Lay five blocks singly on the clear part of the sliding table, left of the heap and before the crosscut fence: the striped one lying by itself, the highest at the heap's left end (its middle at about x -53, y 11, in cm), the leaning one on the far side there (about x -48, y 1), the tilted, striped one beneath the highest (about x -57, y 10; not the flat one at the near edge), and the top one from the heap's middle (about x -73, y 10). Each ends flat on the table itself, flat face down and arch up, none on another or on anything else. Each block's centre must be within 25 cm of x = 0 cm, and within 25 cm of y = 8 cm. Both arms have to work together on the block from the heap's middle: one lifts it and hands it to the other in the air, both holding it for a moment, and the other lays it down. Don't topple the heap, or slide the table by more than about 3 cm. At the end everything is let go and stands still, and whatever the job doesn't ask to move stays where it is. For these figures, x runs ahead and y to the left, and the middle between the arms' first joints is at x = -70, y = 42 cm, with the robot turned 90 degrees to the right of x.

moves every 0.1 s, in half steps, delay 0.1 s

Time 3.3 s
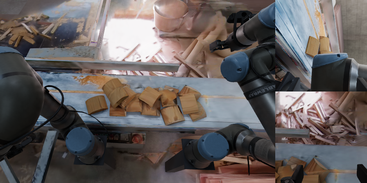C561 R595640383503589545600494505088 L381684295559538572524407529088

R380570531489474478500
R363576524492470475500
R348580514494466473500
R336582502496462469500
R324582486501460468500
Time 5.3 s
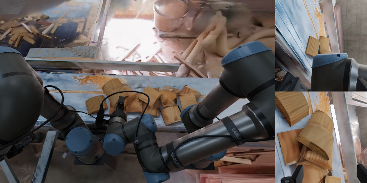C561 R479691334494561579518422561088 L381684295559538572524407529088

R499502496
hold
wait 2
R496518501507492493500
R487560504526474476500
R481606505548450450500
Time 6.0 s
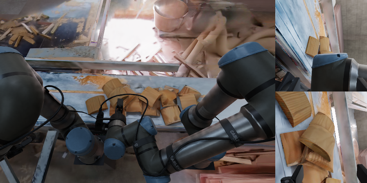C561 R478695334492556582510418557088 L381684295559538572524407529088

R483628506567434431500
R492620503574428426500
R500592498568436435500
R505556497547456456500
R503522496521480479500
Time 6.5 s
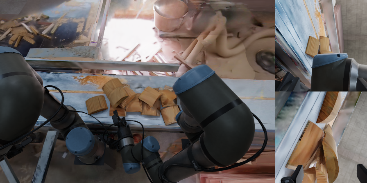C561 R476718334467520592450413501088 L381684295559538572524407529088

R502504498505496495500
R500500500
hold
hold
hold
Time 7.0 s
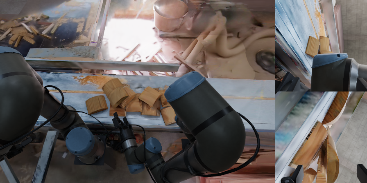C561 R476719334465519592448415498088 L381684295559538572524407529088

hold
R495500509500500500460
R489500521500502500460
R485500530500504500460
R488500529500504502468
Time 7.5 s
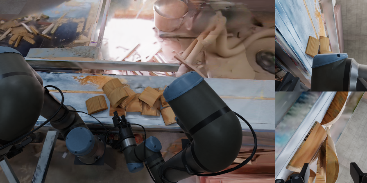C561 R475719337466519592448415499055 L381684295559538572524407529088

R488500527500502502483
R488502527500500500492
R490502527
R491502523
R493502521
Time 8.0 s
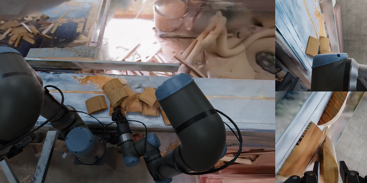C561 R472719343467519592449414499037 L381684295559538572524407529088

R493502519
R493502517
R496500516
R494500513
R494500511
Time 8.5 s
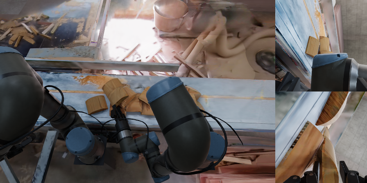C561 R470719347467519592448414499037 L381684295559538572524407529088

R494502511
R497502510
R497500510
R497500508
R497500508
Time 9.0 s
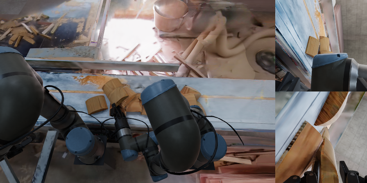C561 R469719349467519593448414499037 L381684295559538572524407529088

R497502506
R497500506
R497500506
R497500506
R497500504
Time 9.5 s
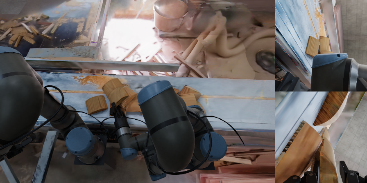C561 R469719350467519593448414499037 L381684295559538572524407529088

R497500504
R499500506
R499502506
R499502506
R497500504
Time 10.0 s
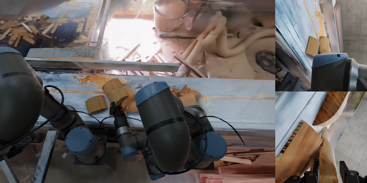C561 R468719351467519593448414499037 L381684295559538572524407529088

R497500506
R497500506
R497502504
hold
hold
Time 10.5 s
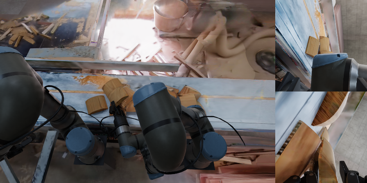C561 R468719352467519593448414499037 L381684295559538572524407529088

hold
hold
R500500500500500500463
R500500500500500500463
R500498500500500500465
R500498500500500500473
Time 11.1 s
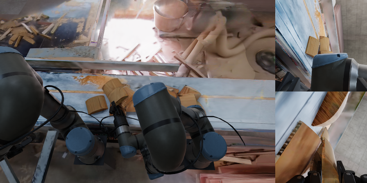C561 R468719352467519593448414499028 L381684295559538572524407529088

R498496500500500500473
R496494499500500500473
R494482499
R492474499
R492466499
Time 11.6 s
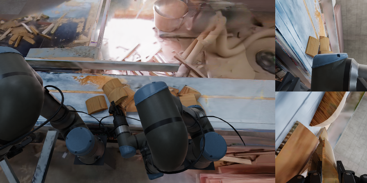C561 R467717352467519593448415499027 L381684295559538572524407529088

R492466499
R492466501
R492466501
R492468501
R492466499
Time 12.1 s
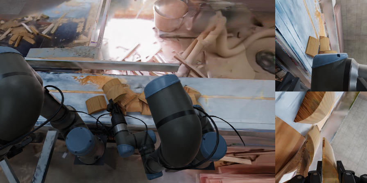C561 R465710352467519593448415499027 L381684295559538572524407529088

R490466499
R490466499
R492466501
R492466501
R492466501
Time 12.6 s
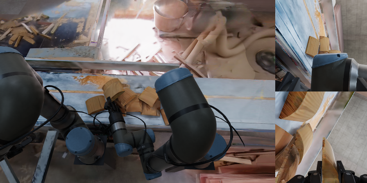C561 R463703352467519593448415499027 L381684295559538572524407529088

R492468499
R496478499
R498490500
hold
hold
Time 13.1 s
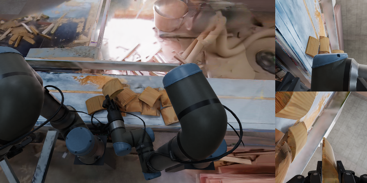C561 R462699352467519593448414499027 L381684295559538572524407529088

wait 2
R495502507496502499490
R484510524489506494490
R466518552478508487490
R450522578468510481490
R438518602463508478490
R431506623459504480490
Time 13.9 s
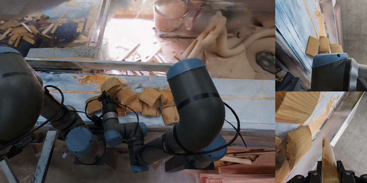C561 R454702364475538589440422517027 L381684295559538572524407529088

R431484641456498483490
R433462652459492490490
R445440654464488495490
R460428650472484500490
R476422634477484503490
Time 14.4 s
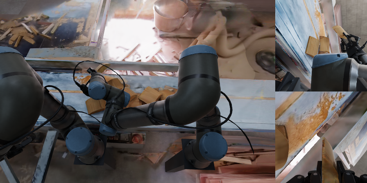C561 R440693398474565571433435535027 L381684295559538572524407529088

R488432607485486504490
R496454568492490503490
R498480530
R499496506
hold
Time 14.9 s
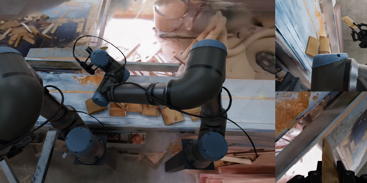C561 R438684413468569565432436535027 L381684295559538572524407529088

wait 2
R488504498
R458514498496490499490
R412530493490478501490
R369548487486466500490
R337560480484458502490
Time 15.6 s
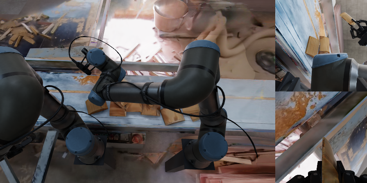C561 R425688411461572557428437530027 L381684295559538572524407529088

R318572473481450503490
R309578464481442505490
R314582456483438508490
R325580450486438512490
R346578447488440514490
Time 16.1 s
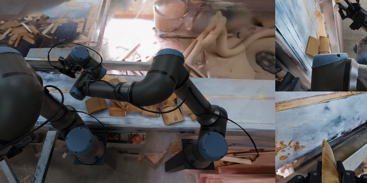C561 R382704403438575524423436505027 L381684295559538572524407529088

R369576444490442515490
R396566448494448515490
R422554454494456515490
R449540464496468512490
R471524478497480508490
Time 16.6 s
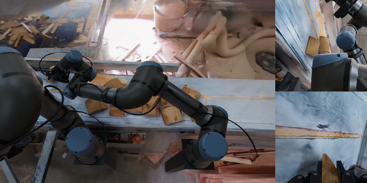C561 R359718391427568493435427481027 L381684295559538572524407529088

R489512490499492504490
R498506498
R502504500
R502504500
R502504500
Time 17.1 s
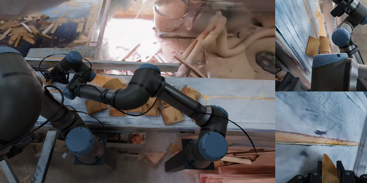C561 R357719390426566490437426479027 L381684295559538572524407529088

R502504500
R502504500
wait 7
R508514503500500498533
R514524504500500498533
R517532507500500498533
R517528507500500500523
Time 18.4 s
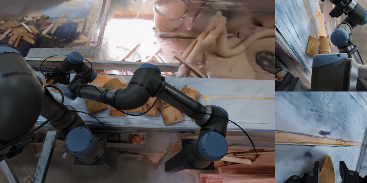C561 R359723390426567491436426479049 L381684295559538572524407529088

R517526507500500500511
R517528507
R519518507
R523514509
R519508507
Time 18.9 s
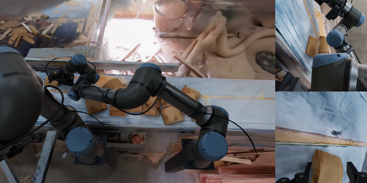C561 R364728392426567490436426479060 L381684295559538572524407529088

R515490506
R515480506
R517470507
R513466506
R510464503
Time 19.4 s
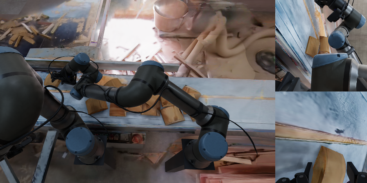C561 R367725393426567491436426479060 L381684295559538572524407529088

R510466503
R510466503
R510466503
R506476503
R502488500
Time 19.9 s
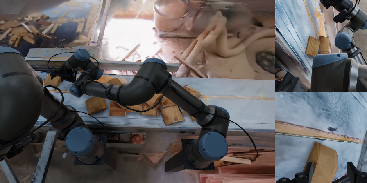C561 R369718394426567491436426479060 L381684295559538572524407529088

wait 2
R502492498
R509480493498502500500
R520460485499506496500
R532440474497512493500
R546424464498516490500
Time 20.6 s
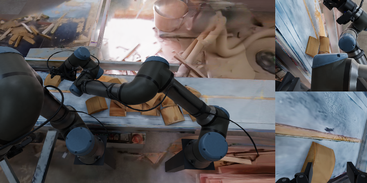C561 R372712391427568492434428481060 L381684295559538572524407529088

R563412457496518489500
R580402449496520487500
R602398442496524487500
R622400437496528485500
R645406432496528485500
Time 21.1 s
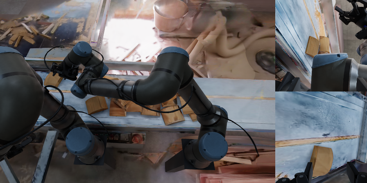C561 R392691380434575502425434496060 L381684295559538572524407529088

R664416431496530487500
R680428431498530488500
R691444435500532488500
R701460439502530488500
R706478443503530490500
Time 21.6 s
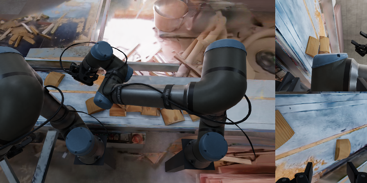C561 R433675365444582516420442516060 L381684295559538572524407529088

R705496451503528492500
R700510461505528493500
R687524469505526495500
R672532475505524495500
R652540482505520497500
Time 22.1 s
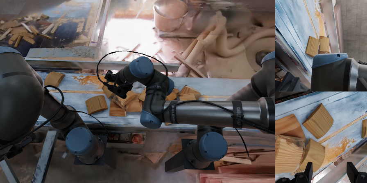C561 R477678356454583530422446531060 L381684295559538572524407529088

R629540487505518497500
R602538491504514499500
R574530495502510498500
R545520497
R520508499
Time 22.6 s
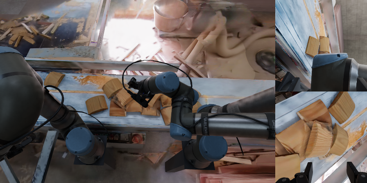C561 R500685354458583537425446537060 L381684295559538572524407529088

R506502499
hold
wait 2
R498506498500502500500
R491516491500508498500
R485530482499514496500
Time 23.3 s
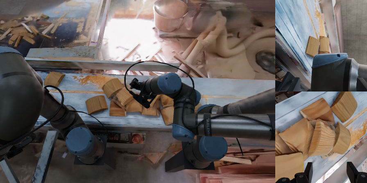C561 R500686353459583537425446539060 L381684295559538572524407529088

R476542470499520494500
R473548462499524494500
R470552455503528494500
R471550453507530497500
R469546451512528500500
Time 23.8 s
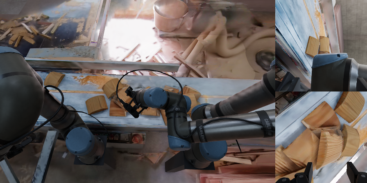C561 R494696345471584545432449552060 L381684295559538572524407529088

R469538451514524502500
R471530453516520504500
R476522460513516506500
R480516469511512506500
R489510480507508505500
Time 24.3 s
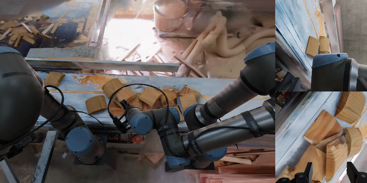C561 R488702335476578558442440556060 L381684295559538572524407529088

R495506491
hold
hold
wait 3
R499504504502506498500
R501510510506514499500
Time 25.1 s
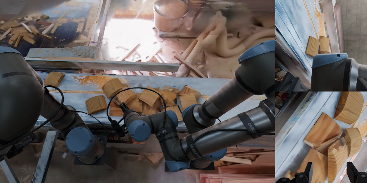C561 R487703334476576560444439556060 L381684295559538572524407529088

R500516516510522499500
R499520518514528500500
R499522520518532501500
R497522522522534503500
R495522523525532506500
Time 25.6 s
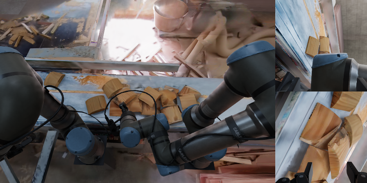C561 R487708338491569572457432559060 L381684295559538572524407529088

R493520523527532506500
R491520523531530509500
R487518520533526511500
R483520518533520511500
R482518513530516513500
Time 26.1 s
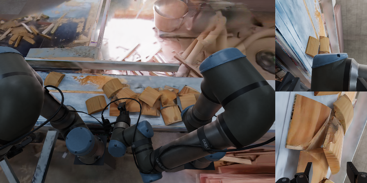C561 R485713343505549587475416548060 L381684295559538572524407529088

R480518511530514513500
R480516509528510514500
R479516507525506512500
R483512506519502509500
R486510502513502506500
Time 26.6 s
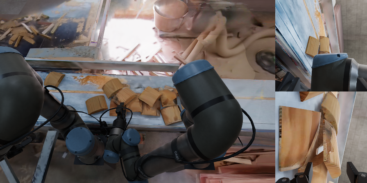C561 R481717346508530595486406531060 L381684295559538572524407529088

R490506501507500505500
R494502499
hold
hold
hold
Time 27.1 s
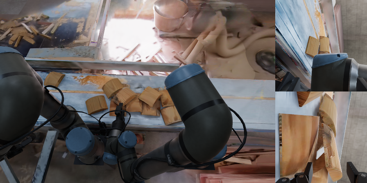C561 R480718346507528596488405528060 L381684295559538572524407529088

hold
R501498510500502502482
R501498518498502502482
R501498520497502504483
R499500518
R499502518
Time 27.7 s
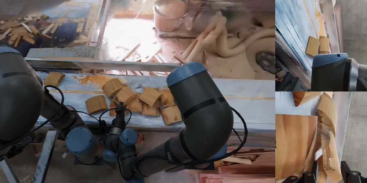C561 R480717349508529595490405529042 L381684295559538572524407529088

R501502520
R501504518
R502504516
R502504516
R502502514
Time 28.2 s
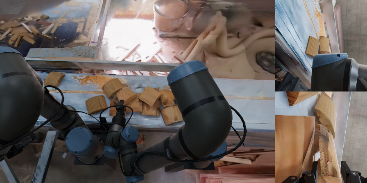C561 R480718353508529595490405529042 L381684295559538572524407529088

R502502514
R501502510
R501504510
R501504508
R501502510
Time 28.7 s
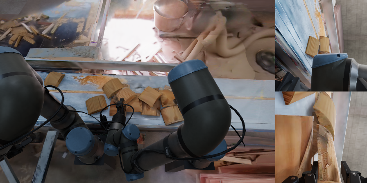C561 R481718355508529595490405529042 L381684295559538572524407529088

R501502508
R501502508
R501502506
R501502506
R501502506
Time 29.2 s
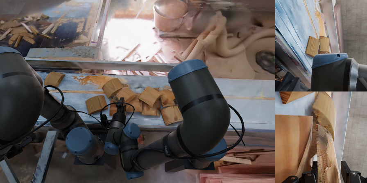C561 R481718357508529595490405529042 L381684295559538572524407529088

R501502506
R501502506
R501502506
R501502506
R501502506
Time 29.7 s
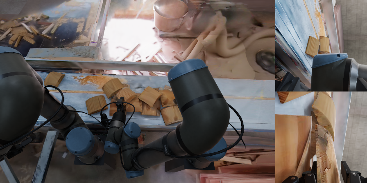C561 R481718358508529595490405529042 L381684295559538572524407529088

R501502506
R501502506
R499502504
hold
hold
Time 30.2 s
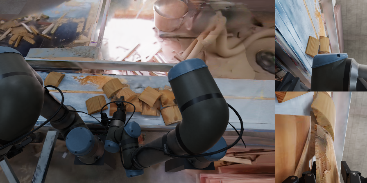C561 R481719359508529595490405529042 L381684295559538572524407529088

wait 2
R500500500500500500460
R500500500500500500460
R500498500500500500461
R502500500498500500473
R500496500498500500474
